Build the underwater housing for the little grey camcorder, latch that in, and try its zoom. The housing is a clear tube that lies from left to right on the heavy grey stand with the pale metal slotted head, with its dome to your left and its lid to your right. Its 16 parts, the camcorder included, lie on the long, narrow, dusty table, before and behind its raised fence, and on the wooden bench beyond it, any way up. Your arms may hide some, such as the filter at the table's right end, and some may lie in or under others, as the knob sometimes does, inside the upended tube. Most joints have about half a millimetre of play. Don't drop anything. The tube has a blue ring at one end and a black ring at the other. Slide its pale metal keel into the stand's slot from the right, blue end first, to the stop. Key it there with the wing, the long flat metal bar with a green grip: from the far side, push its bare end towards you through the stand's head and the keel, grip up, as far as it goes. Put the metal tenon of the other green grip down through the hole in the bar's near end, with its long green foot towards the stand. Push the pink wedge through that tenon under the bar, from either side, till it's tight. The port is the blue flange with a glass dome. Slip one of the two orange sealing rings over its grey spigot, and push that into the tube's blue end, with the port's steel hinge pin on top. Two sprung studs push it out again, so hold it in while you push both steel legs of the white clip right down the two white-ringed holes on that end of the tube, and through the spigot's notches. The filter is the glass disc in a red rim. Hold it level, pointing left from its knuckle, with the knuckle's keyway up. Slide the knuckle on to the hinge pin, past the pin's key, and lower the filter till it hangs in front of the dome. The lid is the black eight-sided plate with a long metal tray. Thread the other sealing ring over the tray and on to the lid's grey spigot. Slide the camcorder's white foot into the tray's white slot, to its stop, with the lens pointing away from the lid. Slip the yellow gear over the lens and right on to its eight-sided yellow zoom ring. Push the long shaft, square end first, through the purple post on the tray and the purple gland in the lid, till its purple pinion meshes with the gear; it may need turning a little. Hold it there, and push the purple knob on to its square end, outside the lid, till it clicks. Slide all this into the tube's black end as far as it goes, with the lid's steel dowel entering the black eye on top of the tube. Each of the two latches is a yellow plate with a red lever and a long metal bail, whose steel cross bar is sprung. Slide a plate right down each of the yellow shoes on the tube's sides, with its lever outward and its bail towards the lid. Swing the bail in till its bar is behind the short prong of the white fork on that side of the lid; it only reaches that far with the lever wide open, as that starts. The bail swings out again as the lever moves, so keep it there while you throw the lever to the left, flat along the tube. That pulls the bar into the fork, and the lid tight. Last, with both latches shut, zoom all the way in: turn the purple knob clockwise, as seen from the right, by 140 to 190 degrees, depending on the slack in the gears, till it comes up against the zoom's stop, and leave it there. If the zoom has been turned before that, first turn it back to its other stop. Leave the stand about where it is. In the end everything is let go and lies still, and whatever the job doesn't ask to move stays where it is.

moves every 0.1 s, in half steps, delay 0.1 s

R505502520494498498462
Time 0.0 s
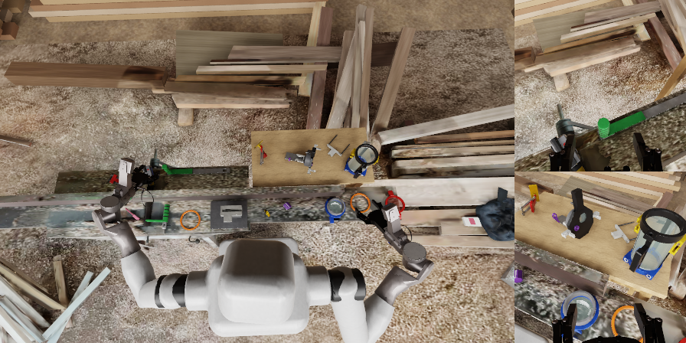C572 R604781304467555577591497541070e579761191 L382787348527560576594502465071e399769227

R510502539488494493462
R516488573481488487476e628456548
R523476597471486483494e666426580
R521466603465480476500
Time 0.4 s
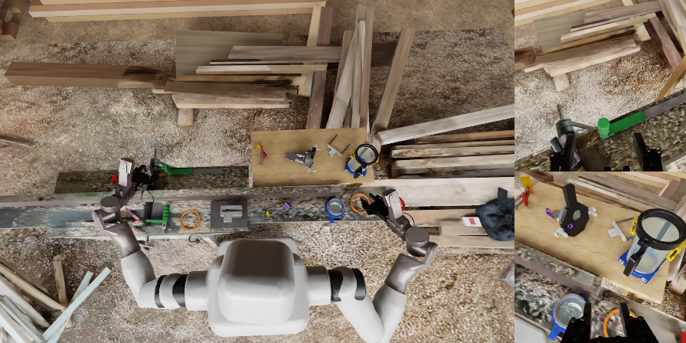C572 R607780314467566568589498545034e594755200 L382787348527560576594502465071e399769227

R521452609465480476500
R515460611467480478500e623346654
R511474609467482476500e591292657
R504502576471484479500
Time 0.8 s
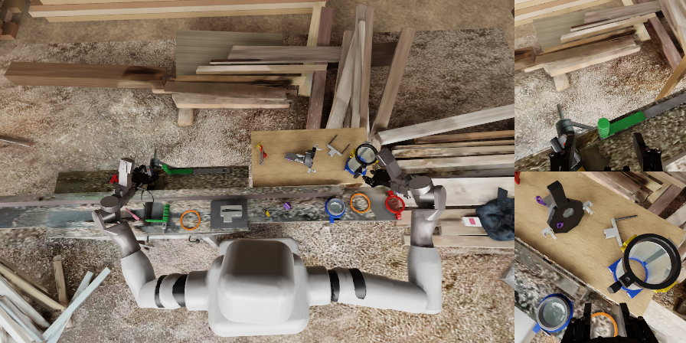C572 R608774336469584544582500558034e621729226 L382787348527560576594502465071e399769227

R520506545483492483500
R522524543481496481500
R508534540481494485500
R501540526483492487500
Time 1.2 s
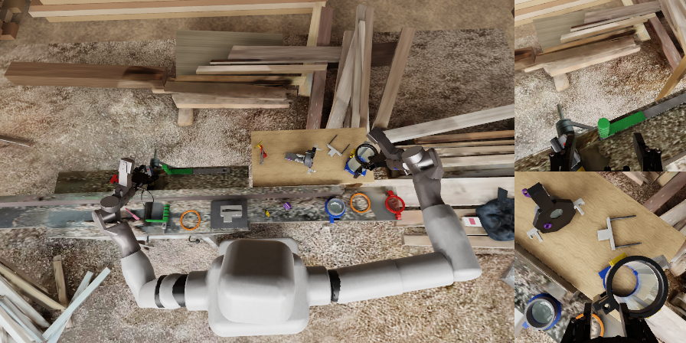C572 R609774349475591532578500563034e624694249 L382787348527560576594502465071e399769227

R504528508490498494500e488498535
R502512502e500508508
hold
hold
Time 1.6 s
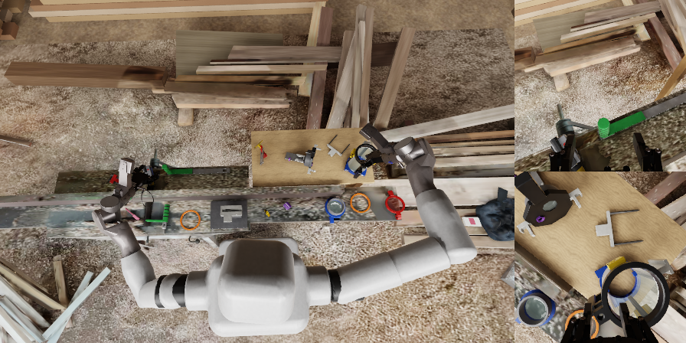C572 R609778352478594526576500565034e620690258 L382787348527560576594502465071e399769227

hold
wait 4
R496516504
R494532508
R490546508
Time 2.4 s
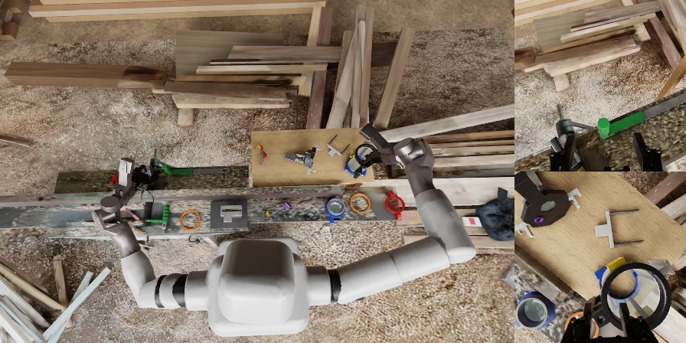C572 R608780352478594526577500564034e620691259 L382787348527560576594502465071e399769227

R490550510e497524522
R492538506e499526514
R494528504
R498514502500502500467
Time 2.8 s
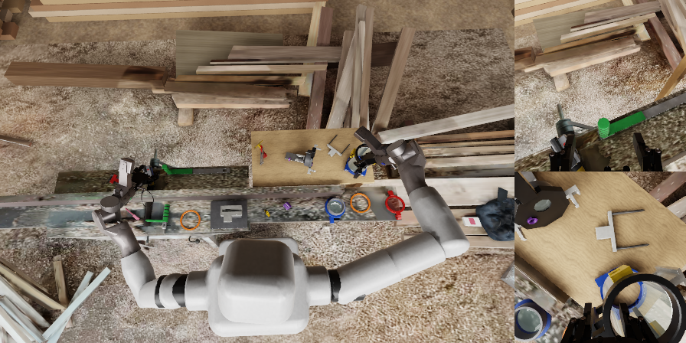C572 R607788354478594526577500564034e620694262 L382787348527560576594502465071e399769227

R498504500500500500467
R496500500500500500481
R498500498500500500491
R498500498500498500491
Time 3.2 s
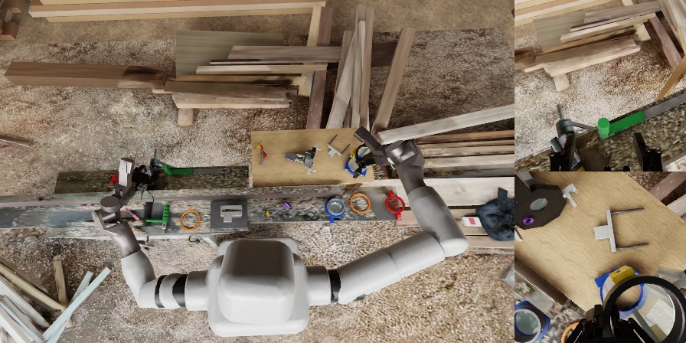C572 R607789354478594526577500564011e620694263 L382787348527560576594502465071e399769227

R496500500500498500491
hold
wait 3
R498476500
R498450500
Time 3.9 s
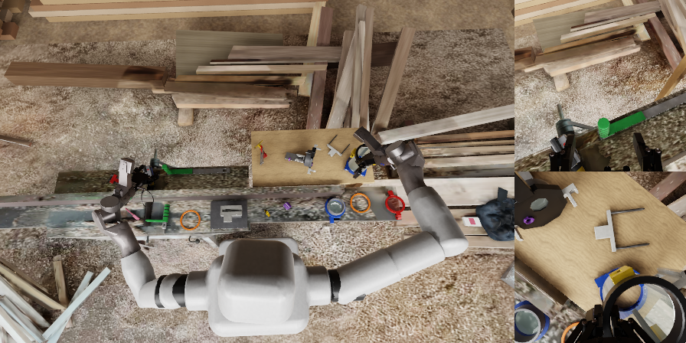C572 R607789354478594525577500564011e620694262 L382787348527560576594502465071e399769227

R500418508
R501398512
R513404527510510502491e507498478 Le488492493
R526416541514516505491e507508484 Le486490491
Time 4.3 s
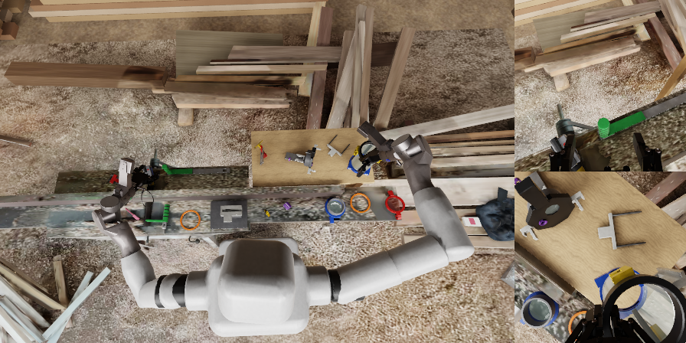C572 R607775353479594525577501563011e620691259 L382786349527559576594501465071e398768226

R542428552518524509491 L498504498
R553434557520530509491
R561434555520532507491
R560432549520530509491
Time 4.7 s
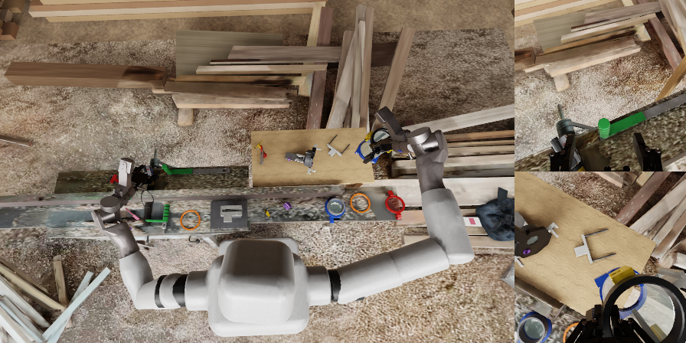C572 R615762363479590539588499548011e621692258 L382786348527559576594502465071e397767226

R562428545520530509491
R564428541520530509491
R566424535519530511491
R569422529519530511491
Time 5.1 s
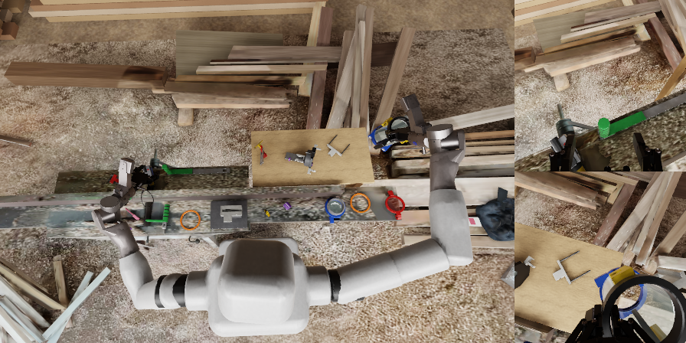C572 R627750371484583553596501528011e622693257 L382787348527559576594502465071e397767226

R573422524521530511491
R571422517521530513491
R572422509519530513491 Le492494494
R574420506519530513491 Le490494494
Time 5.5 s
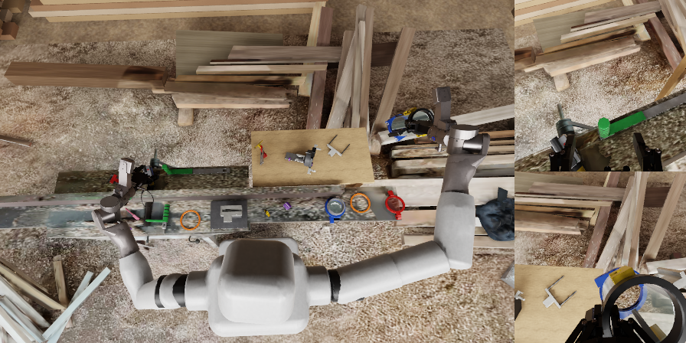C572 R642737375490575566599507507011e622693255 L382786348527559576594501465071e397767225

R574422500521530515491
R574426494521528517491
R577430484521528519491
R577430478521530519491
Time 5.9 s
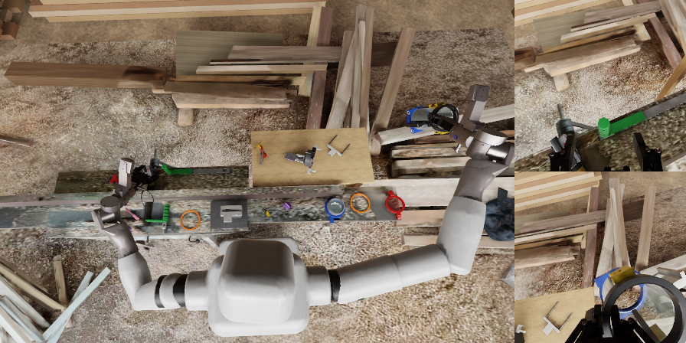C572 R656724374497566575597519488011e623694253 L382787348527559576594502465071e396766225

R577436472521528521491
R576440468521526521491
R578448458521528525491
R576454452523528527491
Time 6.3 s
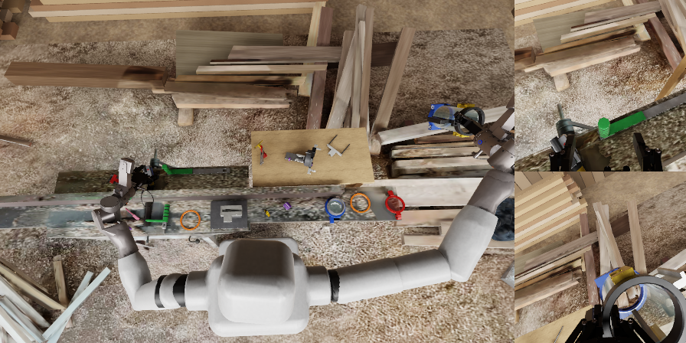C572 R672714367504556583589536471011e625697249 L382787348527559576594502465071e396766225

R573466447525528531491
R569476443524526535491
R557496445524522537491
R547510448524520539491
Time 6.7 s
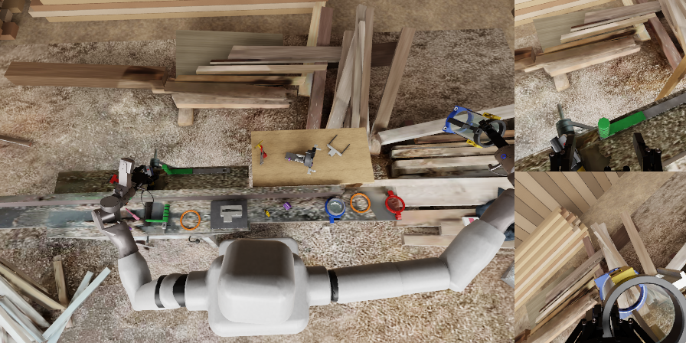C572 R687711356509546589571560462011e626702243 L382787348527559576594502465071e396766225

R522530465522512543491
R501542482522506543491
R474556505518500539491
R451564520514496537491
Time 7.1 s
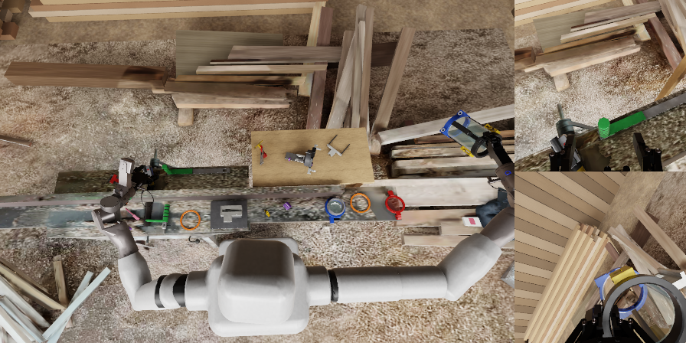C572 R689719350504534594545583468011e627709237 L382787348527559576594502465071e396766225

R430550537513488531491
R426538544511486525491
R424528548509486518491
R417514552509484514491
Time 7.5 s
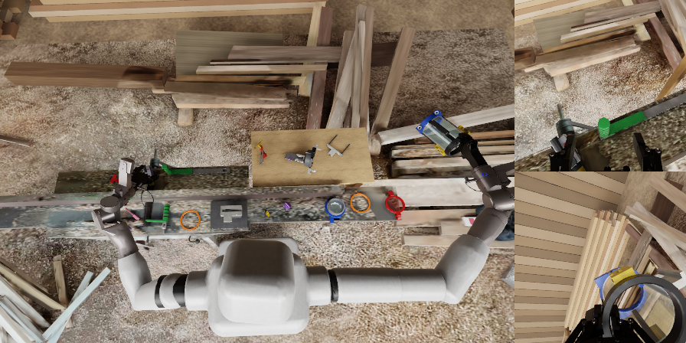C572 R677731356492528596528593476011e627713236 L382787348527559576594502465071e396766225

R409488562515484517491
R392482571517480517491e490558532
R382474572519478515491e486564537
R389466569519480513491
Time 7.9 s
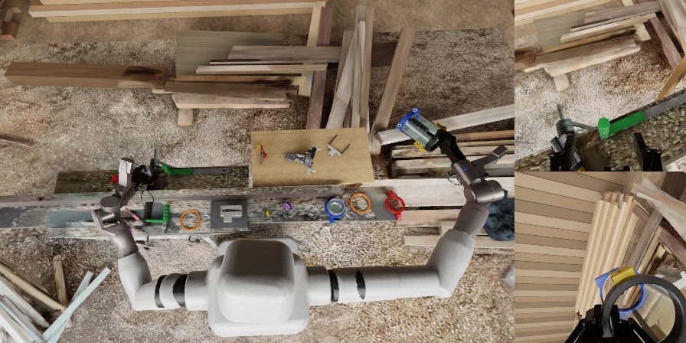C572 R662737365480524595522596480011e626720239 L382787348527559576594502465071e396766225

R438464539514488509491
R483474511508496504491
R504478502
R502482502
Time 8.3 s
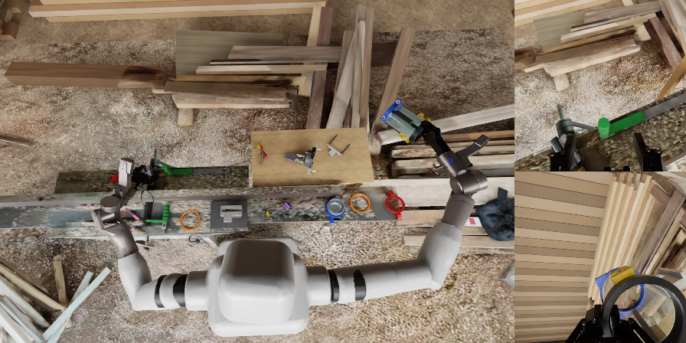C572 R651735371472518594519597487011e624726243 L382787348527559576594502465071e396766225

R500482502
R500482502
R500482502
R500482502
R463472520510494502491
R426462536514488507491
R404468541512482507491
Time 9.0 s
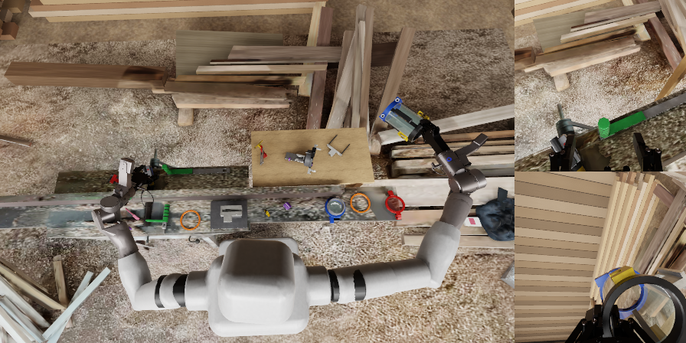C572 R647733374470515594518598490011e623728244 L382787348527559576594502465071e396766225

R408478540510484506491e472554543
R408478536510484506491e468558544
R406468534512482509491
R406466530510482504491
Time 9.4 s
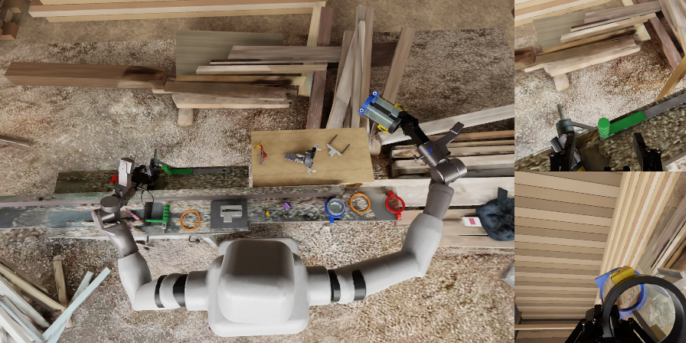C572 R628732381459510591515599495011e618737251 L382787348527559576594502465071e396766225

R406472530510484502491
R403478525510484502491e470532535
R403478521508482504491e468532537
R403474517508482504491
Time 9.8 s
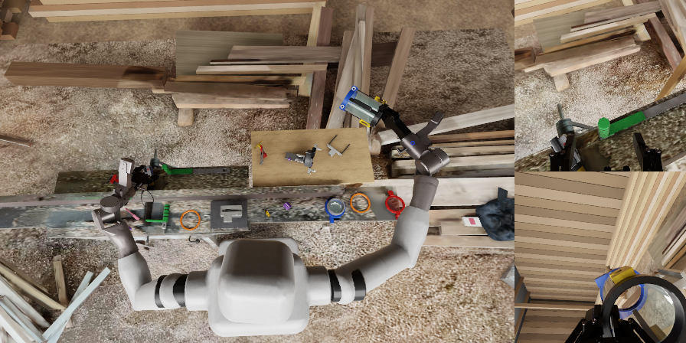C572 R609730387449507585514599501011e614741257 L382787348527559576594502465071e396766225

R405472515508484502491
R401480511508484502491
R400484507508482502491
R400484503506482502491
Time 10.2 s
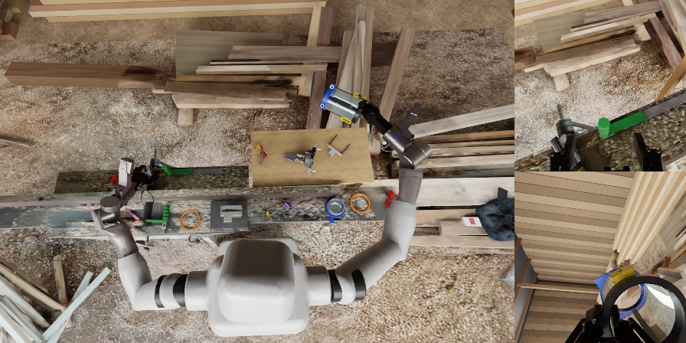C572 R590728389439503579512599505011e609745262 L382787348527559576594502465071e396766225

R400484501506482502491
R400488497506482502491e469520523
R400494493506482502491e469522521
R402496489506482502491
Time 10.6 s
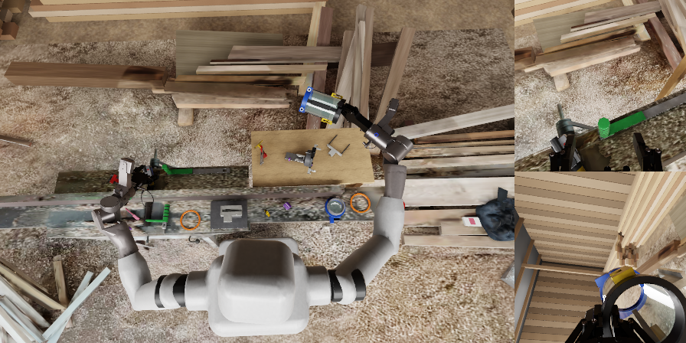C572 R570729389430502571511599509011e604749266 L382787348527559576594502465071e396766225

R403498487504482502491
R403502481504482502491
R405506477502482502491
R407516473500482502491
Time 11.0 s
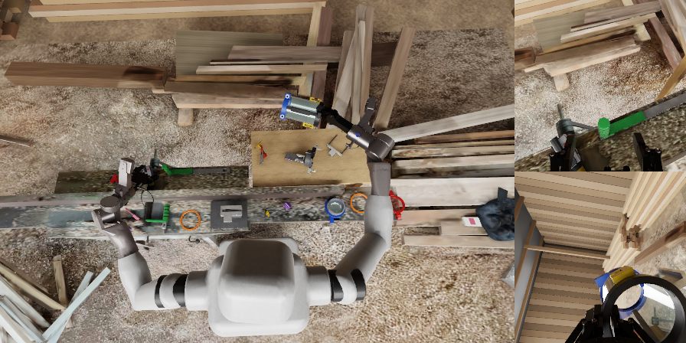C572 R551731387422501562510599511011e599752269 L382787348527559576594502465071e396766225

R409524470500482502491
R414528466500484504491 L522488499502508502469
R416530462498484504491 L542476496506516502469
R420536458496484504491 L579462488510530504481
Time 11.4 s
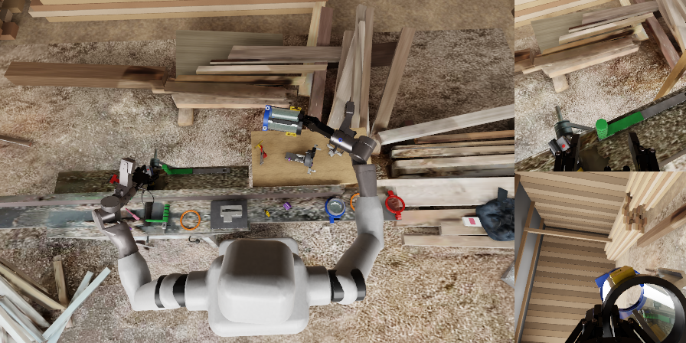C572 R534738381415501553508599511011e595756268 L385785348529559575592503462051e395766224

R422538456496484504491 L601456481512540505500
R428544452496484506491e497514484 L616456472514542507500e479480475
R432546449494486506491e499512480 L618464466512540507500e479478471
R440554447492488504491 L624476460510542506500
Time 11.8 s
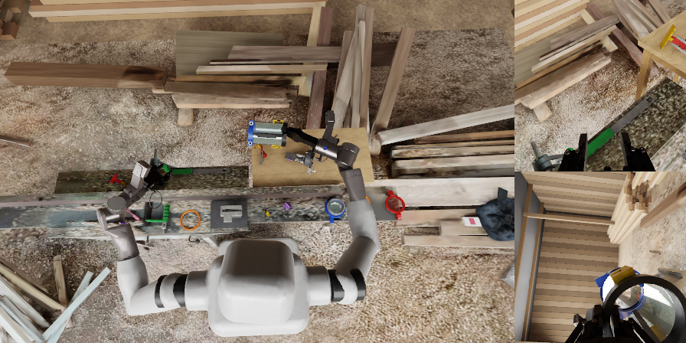C572 R519747372410501543505600507011e592760266 L406776344547553570579510439041e393764221

R443554445492488504491 L624478458512542507500
R445552441490486506491 L626482458514540507500
R449552439490488506491 L626484458512540507500e476478495
R457554438490490506491 L628488460512542505500e468472508
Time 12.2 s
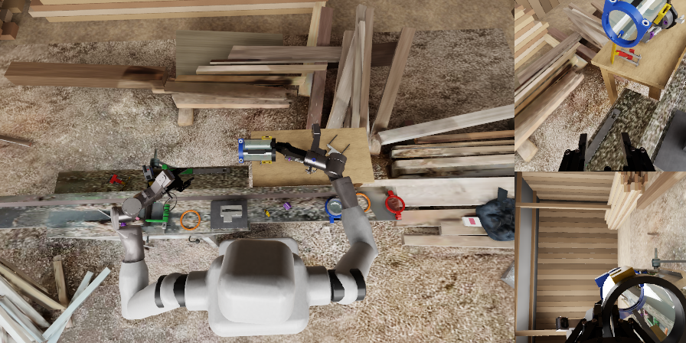C572 R509760361407503536504600500011e591764260 L432771336564550558557520420041e391762219

R459556436488490507491e508508468 L626494462512542507500
R463556434488490507491e511504471 L630494470512542507500
R469556434488490505491 L631490476514542507500
R476542449490494504491 L619490486512538505500e486494573
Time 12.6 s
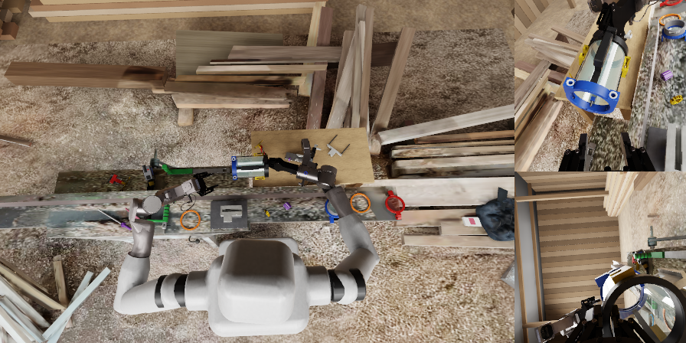C572 R502773349405503530501600492011e592766254 L458770329577549541530529409041e387759224

R480528459492496504491 L604490493512536505500e492494580
R487506477498496504491 L572494501510526504500
R492496492e510492504 L552494505506518502500
R496488500e512492507 L528496503502508500500
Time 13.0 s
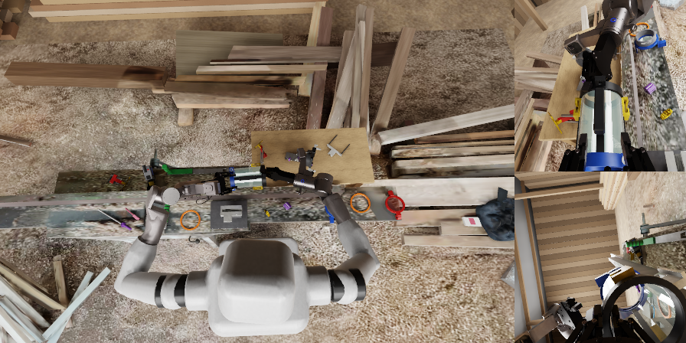C572 R499779342404504527500599487011e592767251 L476769328583549527509536407041e387759237

R500492500 L510496502e494492510
R498490500 Le492490504
R498490502
R498490500
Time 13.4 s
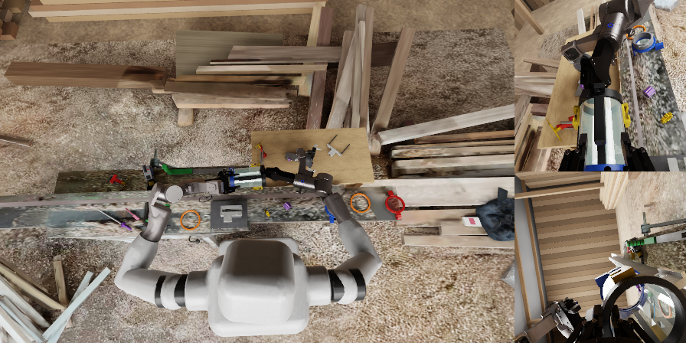C572 R499779342404504527500599487011e593766251 L479769328584549525507537407041e387758240

R498490500
R498488500
R498488500
R496488500 L510506506498500500500
R496490500 L519512513496500498500
R496490500 L529514515496500496500
R496488500 L533516516496500496500
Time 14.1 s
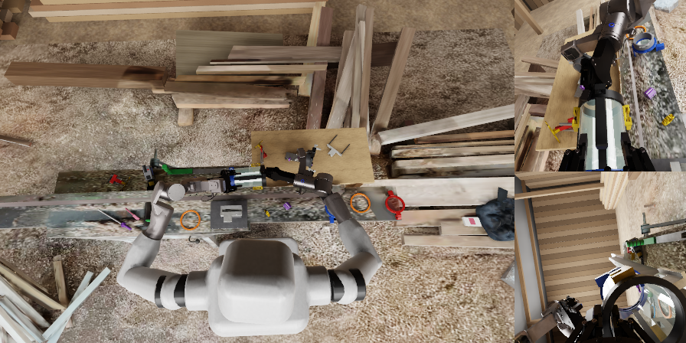C572 R499779342404504527500599487011e593766251 L481770330584548524507535407041e388759242

R496488500 L535516512e511504525
R496490500 L533516512e507502522
R496490500 L526514505
R496488500 L520510505
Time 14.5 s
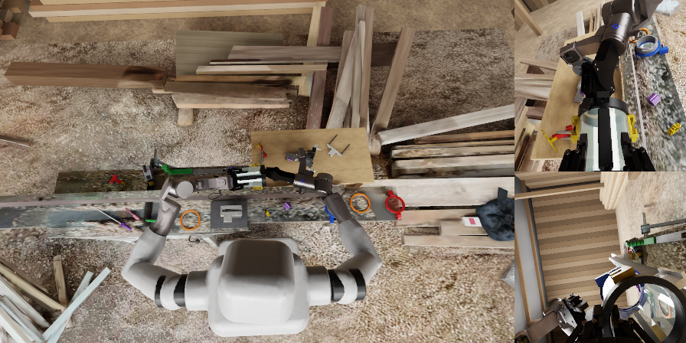C572 R499779342404504527500599487011e593766251 L487774332585547524507534406041e391761246

R496488500 L510504502500500500460
R496490500 L504500500500500500460
R496488500 L502498500500500500474
R496488500 L502500500500500500485
